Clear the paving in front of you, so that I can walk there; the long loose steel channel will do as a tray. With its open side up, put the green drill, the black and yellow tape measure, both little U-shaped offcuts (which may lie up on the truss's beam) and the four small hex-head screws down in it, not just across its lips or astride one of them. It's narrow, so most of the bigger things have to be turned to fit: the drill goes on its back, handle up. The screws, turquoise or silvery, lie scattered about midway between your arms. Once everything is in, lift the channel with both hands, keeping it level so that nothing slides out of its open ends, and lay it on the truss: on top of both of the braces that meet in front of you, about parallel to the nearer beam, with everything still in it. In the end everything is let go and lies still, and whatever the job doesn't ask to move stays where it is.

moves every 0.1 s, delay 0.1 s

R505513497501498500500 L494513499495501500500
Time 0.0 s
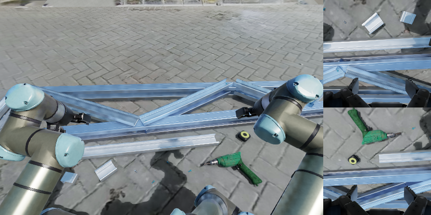C545 R594642375500588547400501497088 L409644371498589546400500496088

R510527493502495501500 L489527498489502501500
R518548487505491501495 L479549497480503502500
R522559484506489501495 L475561496475504502500
R526568482507488501492 L470569495472504502500
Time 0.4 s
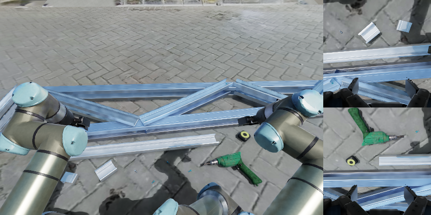C545 R599653372495586550401501490086 L404656370498595531400498499088

R526569482506487502500 L470570494472504502500
R526570482506487502494 L469570495472504502500
R525570482506487502500 L469570495472505502500
R526570482507487501494 L470569495471505502500
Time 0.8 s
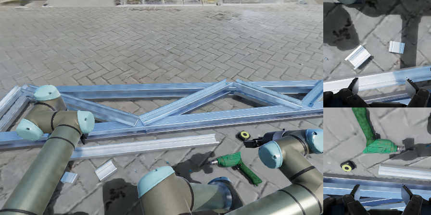C545 R608679365485582555404500474078 L393682367496600495400496505088

R526570482507487502500 L470569495471505503500
R526570482507487502494 L469569495471504503500
R526570482506488502500 L469569495472504502500
R525568482506488501494 L470568495472504502500
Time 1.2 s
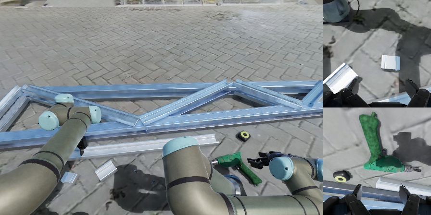C545 R618705359473577558409501458073 L382708365492591460401497513088

R525567482506488501500 L471566495473504502500
R519554485505490501495 L476552496478504502500
R515541489504492501500 L482539497484503501500
R507520495502496501500 L491519499492501501500
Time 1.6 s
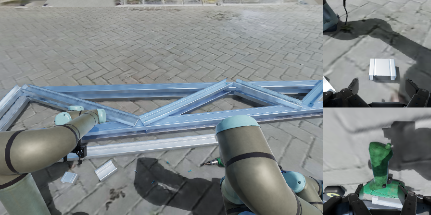C545 R626727353464572559416503446067 L372729364488574434402500518088

R503508498 L496509499497500500500
hold
hold
hold
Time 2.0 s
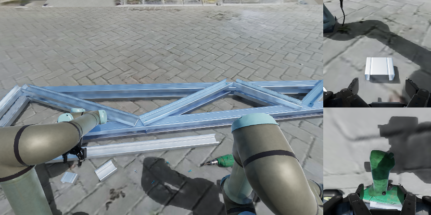C545 R627731352462571559417503444066 L371733363487571431402500519088

hold
R501503499 L500508491
R500506497500501499500 L499516482500499500500
R495513504 L497525473
R490519513 L496528471
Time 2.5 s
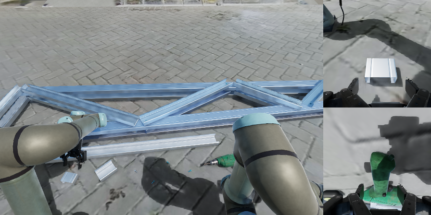C545 R627732351463571559417503444066 L371737359487571431402500518088

R487525522 L496524476
R486527523 L496518482
R487523519 L498508492500500500460
R489517515 L499502496499500500460
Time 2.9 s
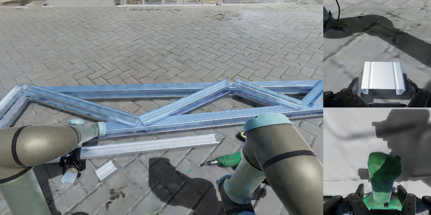C545 R623741358463572560417504445066 L369744351488571431402500518087

R494508507500500501460 L500499500499500500460
R497502503500500501460 L500499500500500500460
R499499500500500500460 L500501500500500500460
R500499500500500500460 L500500500500500500460
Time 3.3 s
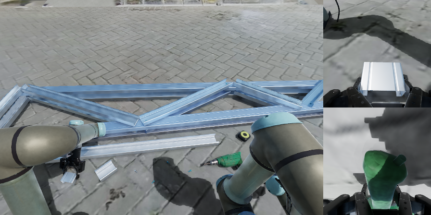C545 R621744361463571559417503445047 L369745351488571430402501518075

R500499501500500500460
R500500501500500500460
R500500501500500500460
hold
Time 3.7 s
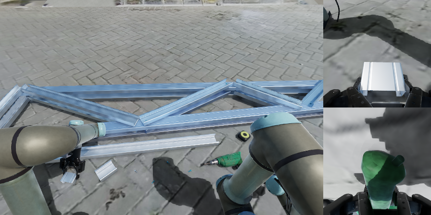C545 R621744361463571559417503444043 L369744351488571430402501518075

hold
R500494499492500499490 L500486501
R500488498484500498490 L499471501501500500490
R501482499476500495490 L491460512514498500490
R501480500473500494490 L483460522526496499490
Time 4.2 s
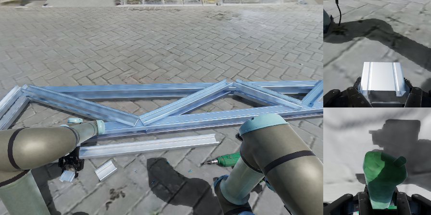C545 R621741360464579550417497444042 L369738351488572432402500518075

R500479503471500493490 L476472531537494499490
R499479504470500493490 L475484533539494498490
R498480506470500493490 L474492534540494499490
R498480507470500493490 L474492534540495499490
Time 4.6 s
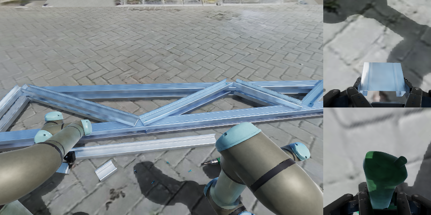C545 R621734361472594517416484448042 L361729362493595469401495510075

R498481509471500493490 L473492534540494499490
R497482511471500493490 L473491534540494498490
R497483513471500493490 L473491534540494498490
R497483514470500493490 L474491534540495498490
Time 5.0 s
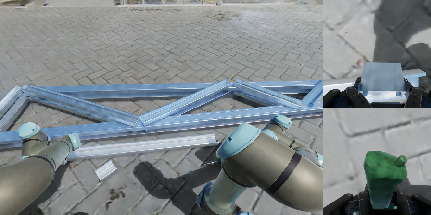C545 R620726365481596481414474456042 L350726375494598519400494499075

R497480516470500493490 L474493533539495499490
R496478517470500493490 L475494532538495498490
R495473519471500494490 L482508522527496499490
R495469520471500494490 L489521513517497499490
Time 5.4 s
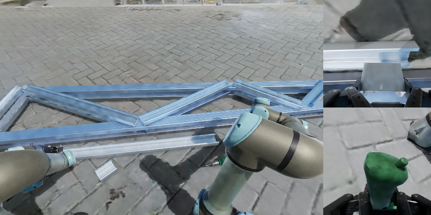C545 R619719370489583446411467467042 L341723388493577563400498491075

R485467523475501494490 L497519504506499500490
R474468523479501495490 L499509501
R454481519489501497490
R443492516495501499490
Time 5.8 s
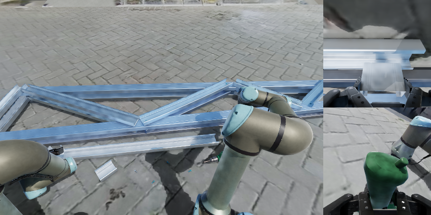C545 R612707378494564424409466479042 L339728390492570570401500489075

R434501513
R436500513500502500490
R436501513
R436501513500502500490
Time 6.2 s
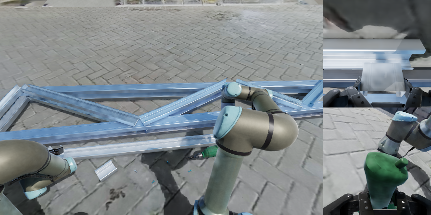C545 R589706383493563423408466481042 L339728390492570570401500489075

R436501513499502501490
R436501513
R436501513500502500490
R435501513
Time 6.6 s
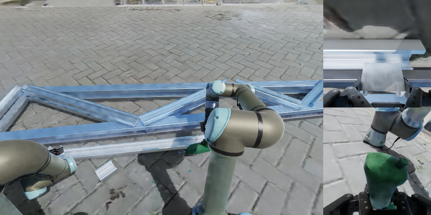C545 R566707388490563423408465483042 L339728390492571570401500489075

R436501513500502500490
R435500514
R436501513499502500490
R436501513499502500490
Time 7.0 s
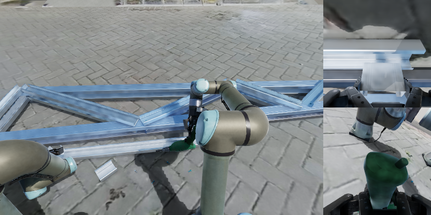C545 R542707393489563423407465485042 L339728390492570570401500489075

R436501513
R435500513500502500490
R436501513
R436501513500502500490
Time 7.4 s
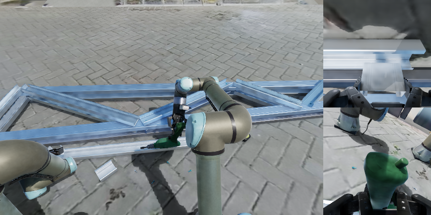C545 R518707398487563423407466487042 L339728390492570570401500489075

R447501511
R457501508500502500490
R478501503
R490500501
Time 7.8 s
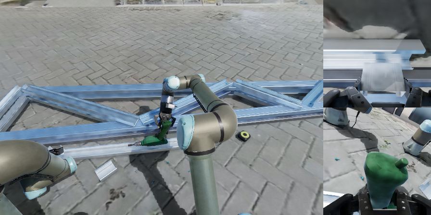C545 R500708402486563424407466489042 L339728390492570570401500489075

hold
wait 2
R499510499 L500513499
R499521498 L499527498
R498526498 L499533498
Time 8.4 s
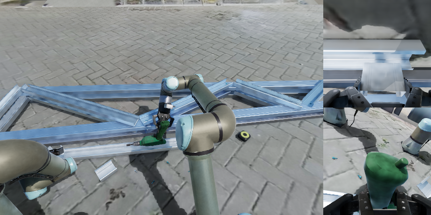C545 R499710402485563424407466489042 L339730390492570571401499489075

R498522498 L499527499
R498516499 L500515500499500499514
R499513499 L500509500499500499513
R499508499499500501530 L500502499500500500513
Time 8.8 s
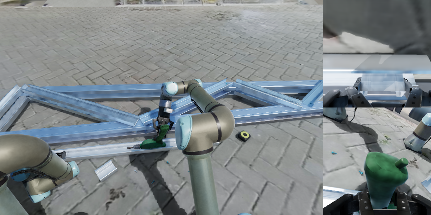C545 R499717401486563424407466489042 L339739389492571570401500489077

R499506499499500501530 L500499499500500500508
R500502501500500501530 L501487492
R501500503500500500525 L502476486
R503493511500500500511 L503455481
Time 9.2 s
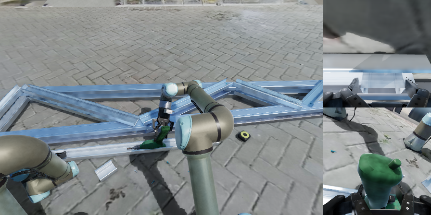C545 R498718401485563423407465490067 L339736388492571570401500489087

R504485519 L504443480
R507473532 L530457483495494498500
R508465539 L556481485491490495500
R507449531 L577504488487487493493
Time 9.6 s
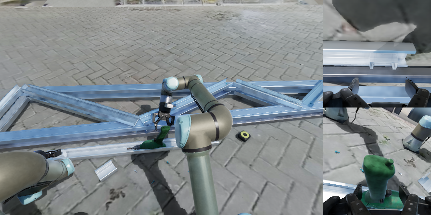C545 R500711409485563423407465490072 L345720381491573568401501485087

R504440518 L577506487487487493493
R503433499504497500500 L578510488487487493489
R503434491508495500500 L578509488487486493500
R505454474516490501500 L578510488487487493492
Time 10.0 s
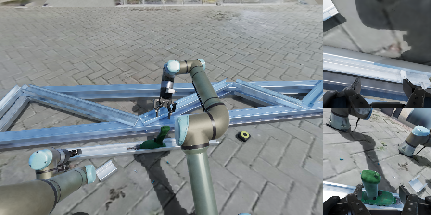C545 R502689415486564425407465487072 L374722376488584553405506468078

R506474465522486502500 L578509487487487493500
R508502456526483503493 L578510486487487493493
R508512457527483503493 L578509487487486493500
R509528455528483503489 L579509488487487494493
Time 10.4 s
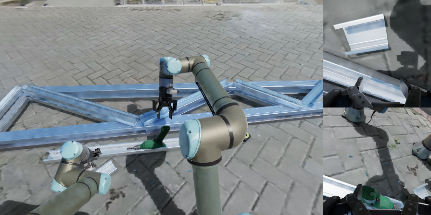C545 R504681402496582444413469462069 L403726372489593536413508451071

R509534454529482503495 L579508488487487494500
R508547454528482503493 L579509487487487493493
R507552457527483503500 L579509487486486493500
R506561464523486502495 L577509487487487493493
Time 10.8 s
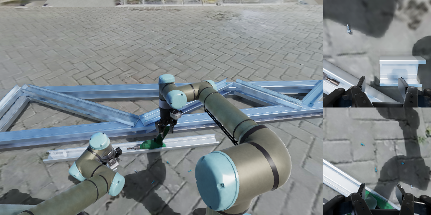C545 R507696386501597476425485435060 L432729367493598518423506436063

R506564470519488502500 L576509487487487494500
R504568481512492501500 L560508489490490495495
R502567488508495501500 L546506492492492496500
R500555495503498500500 L522503496496496498500
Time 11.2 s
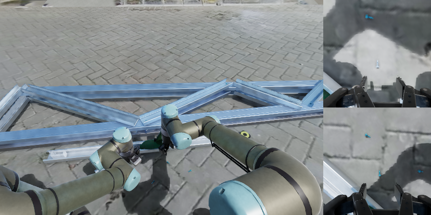C545 R509719376500600498435498424057 L457732363499600503434501425057

R500542497 L510501498
R500521499
R501510499
hold
